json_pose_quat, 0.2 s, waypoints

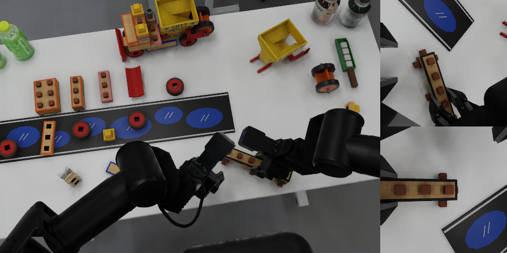R 348 -166 51, 18 29 -94, 85 -52 0, 31. L 341 -33 107, 31 -39 -87, -78 -63 0, 41. Camera 140 51 1113, 30 -5 -95, -16 -99 0
{"right": {"position": [0.348, -0.166, 0.051], "rotation": [0.085, -0.858, -0.483, -0.151], "gripper": 0.031}, "left": {"position": [0.341, -0.033, 0.107], "rotation": [0.111, 0.872, -0.416, 0.232], "gripper": 0.041}}

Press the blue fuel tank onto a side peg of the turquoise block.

{"right": {"position": [0.358, -0.156, 0.068], "rotation": [0.125, -0.865, -0.467, -0.131], "gripper": 0.000}, "left": {"position": [0.347, -0.005, 0.099], "rotation": [0.096, 0.887, -0.400, 0.207], "gripper": 0.052}}
